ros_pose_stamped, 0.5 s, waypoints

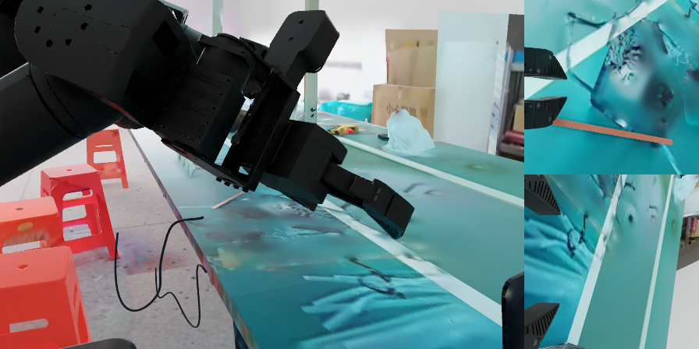R 366 -451 154, 74 30 -60, 37 -93 -1, 108. L 520 165 56, 4 -47 -88, -70 61 -36, 24. Camera 85 -878 340, 34 91 -26, 94 -35 0
right_pose: {position: {x: 0.3662, y: -0.4509, z: 0.1536}, orientation: {x: -0.880, y: -0.168, z: -0.436, w: 0.088}}
right_gripper: {position: 0.1078}
left_pose: {position: {x: 0.5202, y: 0.1653, z: 0.0559}, orientation: {x: 0.374, y: -0.895, z: 0.231, w: 0.075}}
left_gripper: {position: 0.0236}

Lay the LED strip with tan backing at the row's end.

left_pose: {position: {x: 0.5170, y: 0.2188, z: 0.0600}, orientation: {x: 0.293, y: -0.950, z: 0.105, w: 0.040}}
left_gripper: {position: 0.0239}
